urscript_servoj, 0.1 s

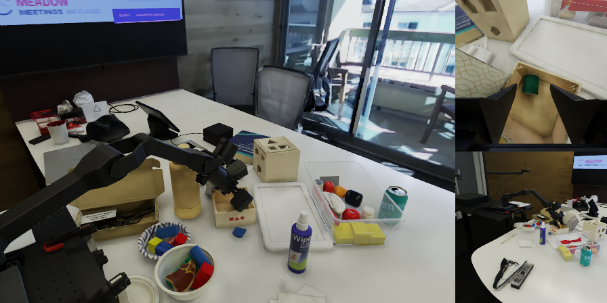R joints 4 166 130 -14 1 15, 661 42 76, 64 3 -77, -15 -98 -16, 58. Camera 126 -509 638, 59 66 -46, 74 -67 -1
servoj([0.0676, 2.8956, 2.2648, -0.2465, 0.0134, 0.2674])
rq_move(82)

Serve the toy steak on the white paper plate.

servoj([0.0601, 2.8634, 2.2467, -0.2586, 0.0087, 0.2615])
rq_move(38)
